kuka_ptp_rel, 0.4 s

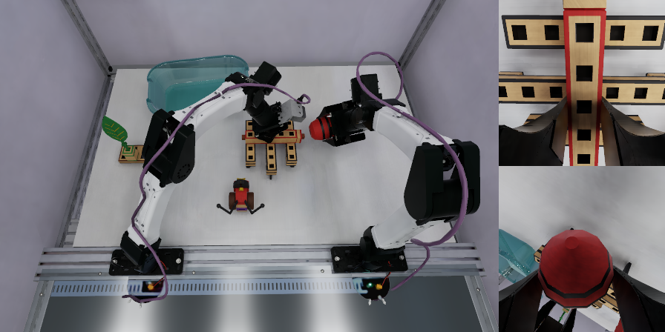R joints 5 91 62 -31 -7 81, 375 -213 112, 47 18 -86, -83 -23 -50, 68. L joints -39 130 115 -54 22 46, 366 -45 88, 1 -51 -86, -100 -1 -1, 31. Camera -165 17 872, 48 0 -88, -1 -100 -1

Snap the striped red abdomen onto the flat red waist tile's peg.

R: PTP_REL {A1 0.14, A2 -0.12, A3 -0.26, A4 0.29, A5 0.30, A6 0.21}
R: GRIP(54.6)
L: GRIP(17.3)
